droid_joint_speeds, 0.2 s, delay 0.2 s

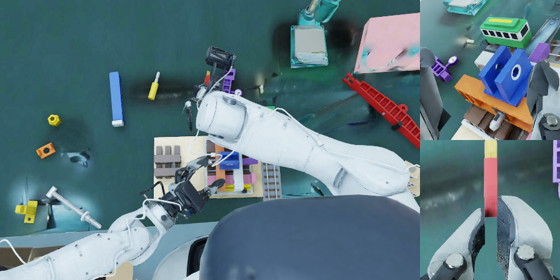R joints -22 -83 4 -65 35 57 -8, 566 31 120, 63 10 -77, -24 -92 -32, 8. L joints 59 -40 -7 -102 72 23 25, 330 34 167, 60 -80 -4, -75 -54 -39, 59. Camera 170 52 1050, 26 -2 -97, -7 -100 0

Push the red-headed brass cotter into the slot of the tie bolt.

[-0.03, 0.15, 0.16, -0.25, 0.66, -0.01, -0.50, 1.00, -0.15, 0.10, -0.20, -0.07, -0.54, -0.37, -0.17, 0.50]
